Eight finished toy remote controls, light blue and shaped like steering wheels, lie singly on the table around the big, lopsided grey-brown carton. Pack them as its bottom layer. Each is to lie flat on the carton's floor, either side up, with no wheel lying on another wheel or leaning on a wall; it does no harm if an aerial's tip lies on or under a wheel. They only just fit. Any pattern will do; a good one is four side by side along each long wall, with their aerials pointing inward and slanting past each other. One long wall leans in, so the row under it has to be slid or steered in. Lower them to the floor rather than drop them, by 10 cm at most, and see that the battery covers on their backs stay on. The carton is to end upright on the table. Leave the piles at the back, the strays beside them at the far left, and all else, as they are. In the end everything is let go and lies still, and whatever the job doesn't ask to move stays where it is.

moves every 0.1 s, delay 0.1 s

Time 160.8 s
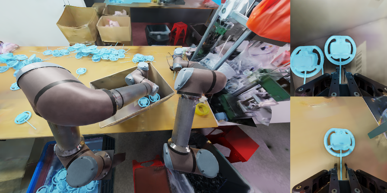C559 R596687448524595519593483468014 L500681364500599486401498484021

R500486501500500500494 L502456490
R499470499 L497438475503504500500
R498455498 L493424461505507501500
R491433490501498500500 L478415451506511501500
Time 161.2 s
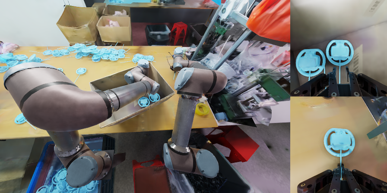C559 R596684448524595519593483468004 L500672361500599487401498485029

R485417481501497499497 L465411444507515501500
R473407468501494499497 L448411446507519501500
R464404455501492499497 L435413449506522501500
R456406444501489499497 L423417456505525501500
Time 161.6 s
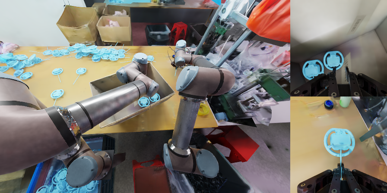C559 R593666445524595520594483470004 L493651349498600492400498496029

R450409436501488498497 L415420461505526500500
R445414429501486498497 L407423467504527500500
R442419425501486498497 L404426470504527500500
R439423422501485497497 L400429473503528500500
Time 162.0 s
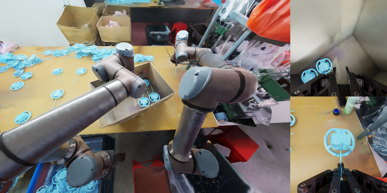C559 R582644430523595523596482479004 L474632339497600497402497518029

R438426420501485497497 L397432474503528501500
R436430418501484497497 L394437475503529501500
R435433416501484497497 L392441476503530501500
R433437415501483496497 L388451476503530501500
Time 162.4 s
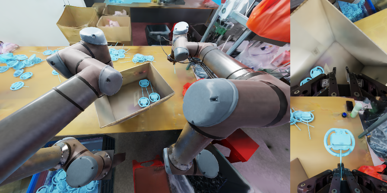C559 R567626412522594527598480491004 L450616333496600500408496540029

R432439414501482496497 L385461476503531501500
R430445412500481495497 L382477476503531501500
R428449411500480494497 L380491476503531501500
R425459410498479493497 L380507476503531502500
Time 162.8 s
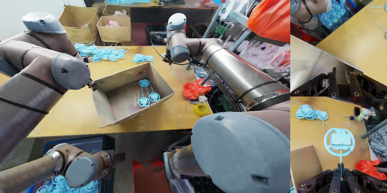C559 R548610389521593531597476507004 L419606327496600504424494564029

R422467409497477492497 L380520476503531502500
R421483411495476491497 L382530476503530503500
R420496413494476491497 L383536477503530503500
R424518425493479492497 L385542477503529503500
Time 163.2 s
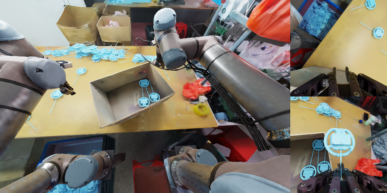C559 R530603368521592532592470526004 L390611321495600507443491582029

R428536435492482493497 L386546477503529503500
R433559454492488495497 L386549477503528504500
R437577470493492497497 L387550477503528504500
R441593487494498500497 L387552478503528504500
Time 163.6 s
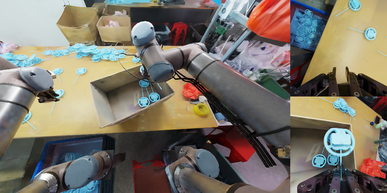C559 R514610355521593530586468539004 L367620317495599510461489592029

R445603499496502502497 L388553478503528504500
R448609508498506505497 L388554478503528504500
R451612514499509506497 L388555478502528505500
R455608519501510507497 L388555478503528505500
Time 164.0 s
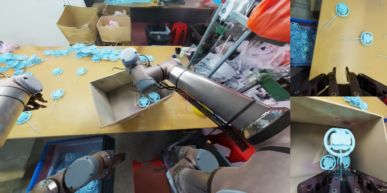C559 R501633354520594526587470540004 L340633312495599514484486598029

R457603522501511507497 L388555479503527506500
R463590522502510507497 L388556479503527506500
R467578521502509506497 L389556479503527506500
R475559516502507505497 L389557479502527506500
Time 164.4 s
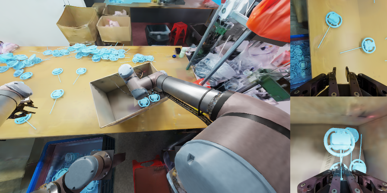C559 R490658359517595526591475532004 L314646307494598517507483598029

R481545513502505504497 L390558479502527506500
R487528508501503503497 L396557480502525506500
R492516505 L401556481502524506500
R495508503 L415550483502521505500
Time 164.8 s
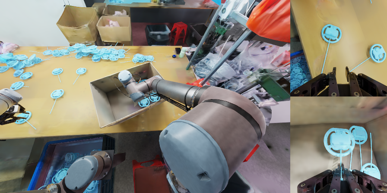C559 R485670362514595526594478527004 L285662302494598520532483593029

R497504501 L426545486502518504500
R498502501 L443535489502514503500
L457527492501510503500
L472517494501506502500
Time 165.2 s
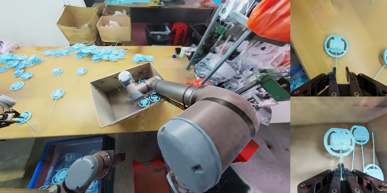C559 R485671363514596526594479527004 L270671299494597522545483588029

L483510496501504501500
L490505498
L495502499
L497500499
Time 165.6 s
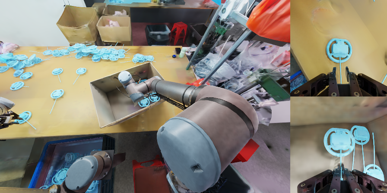C559 R484671363514596526594479527004 L265674298494597523549482586029

L498500499
hold
hold
hold
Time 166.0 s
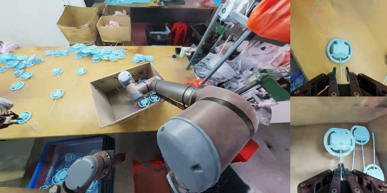C559 R484671363514596526594479527004 L264674298494597524549482585029

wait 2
R499502504501500499497 L502503501500498500500
R498506508502501499497 L504507501500497501500
R497514514503501498497 L505515502500496501500
R497523518503501498497 L507523504499495501500
R498529519503501498497 L505527505500496500500
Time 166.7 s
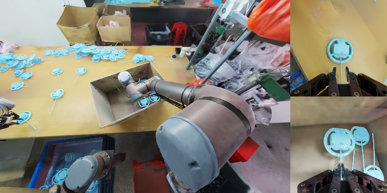C559 R484672364515595527594478526004 L265676298493597524547482586029

R500533519 L504531506500497500500
R501531516 L502528506
R502528514 L501524505
R502521510 L501518504
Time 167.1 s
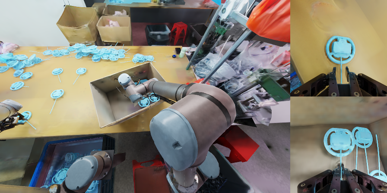C559 R484679368516594529594476525004 L265682299492597523545482588029

R501515507 L501513503
R501510505 L501508502
R501506503 L501505501
R501504502 L501503501
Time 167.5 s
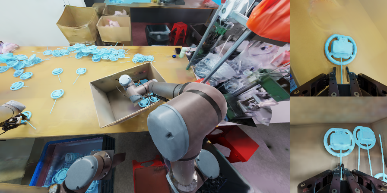C559 R484683370516594529594476525004 L265685300492597524545482588029

R501503501 L501502501
R500502501
hold
hold
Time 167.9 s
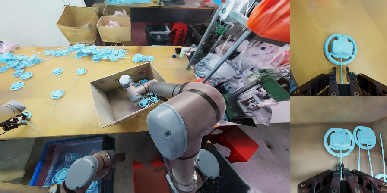C559 R484684371516594529594476525004 L266686300492597523545482588029

hold
hold
hold
R500499500500500500516 L500500500500500500471
R500499499500500500516 L500500500500500500471
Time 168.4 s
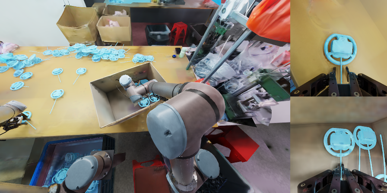C559 R484684371516594529594476525004 L266686300492597523545482588029

R500494496500500500516 L500500500500500500471
R499489492500500500516 L500499500
R499475484500500500512 L499493500500500500482
R499464477 L499486500
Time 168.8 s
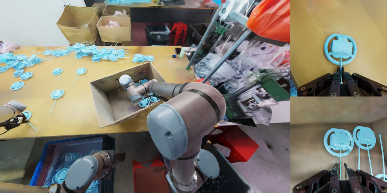C559 R484683370516594529594476525020 L266686300492597523545482588005

R504444467498500500500 L501470500
R510427460 L502454501
R522413455496500501500 L514433503499497500496
R532404453495500502500 L525418505499494500496
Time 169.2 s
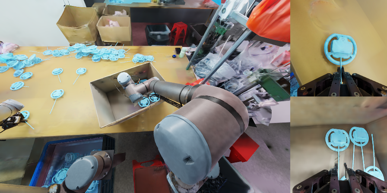C559 R485668362517594528594476525020 L266679300493597523544483588004

R544401453494500502500 L544410509499490500496
R554401455493500502500 L560408512499487500496
R563403457493500503500 L576414514498483500496
R569406459492500503500 L587419515498481500496
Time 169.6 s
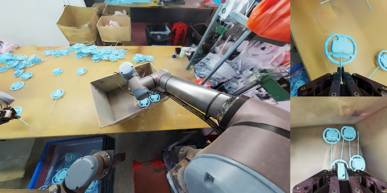C559 R494647353515596524594478526020 L275661302491597522538483591004

R576410461492500504500 L595426517498479500496
R581413462492500504500 L600431517498478500496
R587419465492500505500 L604437518498478500496
R592423467492500505500 L607441518498477500496
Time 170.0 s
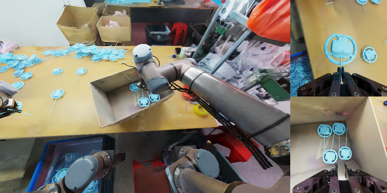C559 R515623343512598517595483527020 L300641308488598517520485597004

R600435470492500505500 L608444518499477500496
R606445473492500506500 L609446518499477501496
R612460476492500506500 L610448518499477501496
R616472479492500506500 L611450518499477502496
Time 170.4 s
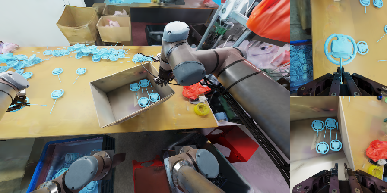C559 R536609338509599511595489528020 L323629312485598514503487599004

R613483482493500506500 L612452519499477502496
R609491484493500506500 L612454519499477503496
R595497486494500505500 L613456519500477504496
R583500489495500505500 L613458519500477504496
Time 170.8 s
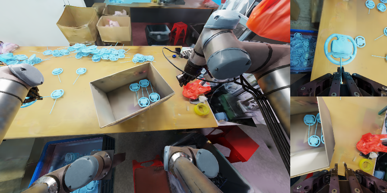C559 R567603334504600504596496529020 L353616318481598508482488598004

R563501491496500504500 L614461520500477505496
R548502493497500503500 L615464520500478506496
R530502495 L616470521500478507496
R518501497 L617474521500479508496
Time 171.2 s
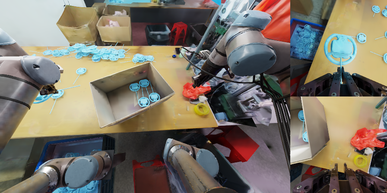C559 R580603332501600501596499529020 L377608323477597504467488593004

R509500499 L619481522500479508496
R504500500 L620486522500479509496
L620492522500479510496
L621497522500479510496
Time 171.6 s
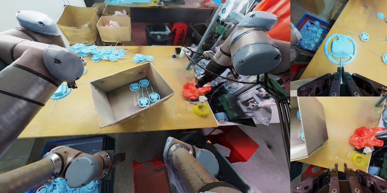C559 R584603332500600500596500529020 L409603329469595498450485585004

L620506522501479510496
L620513521502478510496
L615528519503477508496
L609541517505475507496
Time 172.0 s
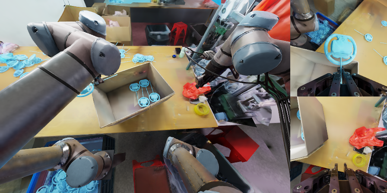C559 R584603332500600500596500529020 L437605335462592493437480575004

L596562513507473504496
L584578510508472502496
L568594508510469500496
L555606506510466498496
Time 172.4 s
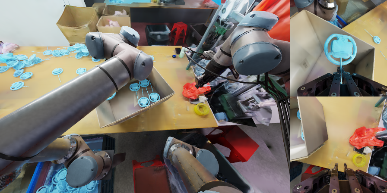C559 R584603332500600500596500529020 L458617338461591490424475560004

L540611509510462496496
L530614512510458494496
L520606516508456494496
L512598519507455494496
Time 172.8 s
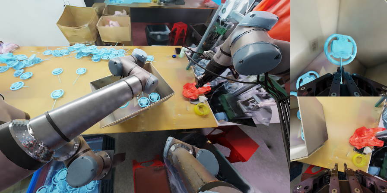C559 R584603332500600500596500529020 L470647341468594486408473528004

L507582518505459495496
L504569516503463496496
L502552512502471497496
L502539509501478497496
